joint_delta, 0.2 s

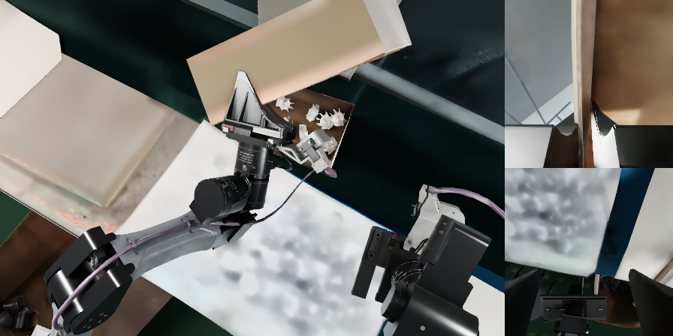R joints -10 84 111 -87 -5 -9, 276 -271 325, 51 -1 -86, 0 -100 1, 87. L joints -35 115 82 79 -32 100, 481 37 432, 79 10 61, 61 -25 -75, 6. Camera 68 -115 1050, 40 14 -91, 33 -94 0

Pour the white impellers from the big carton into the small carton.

L486523478514547552494
